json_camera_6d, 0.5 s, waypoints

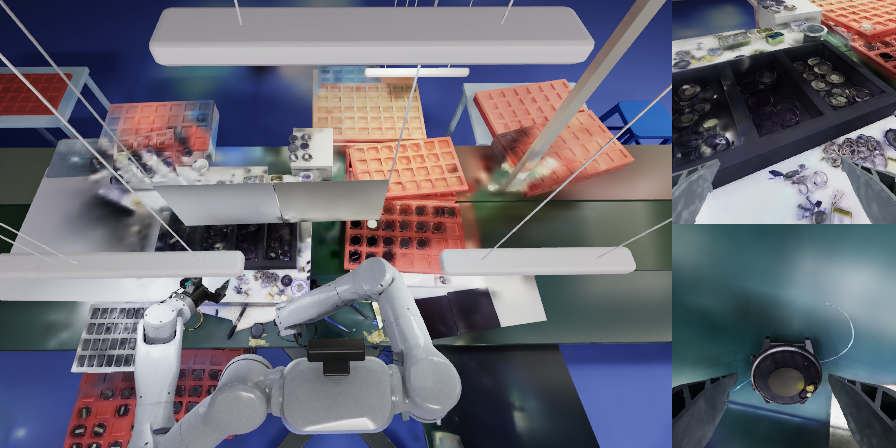R -150 346 1275, -6 26 96, -97 22 -12, 61. L -398 179 1149, 31 -41 86, 93 34 -17, 83. Camera 1315, 1 -45 -89
{"right": {"position": [-0.150, 0.346, 1.275], "rotation": [0.248, 0.940, -0.233, -0.967, 0.224, -0.123], "gripper": 0.061}, "left": {"position": [-0.398, 0.179, 1.149], "rotation": [0.220, -0.850, -0.478, 0.926, 0.336, -0.172], "gripper": 0.083}}

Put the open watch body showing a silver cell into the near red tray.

{"right": {"position": [-0.150, 0.346, 1.276], "rotation": [0.247, 0.940, -0.234, -0.967, 0.224, -0.120], "gripper": 0.001}, "left": {"position": [-0.398, 0.179, 1.149], "rotation": [0.220, -0.850, -0.478, 0.926, 0.336, -0.172], "gripper": 0.083}}
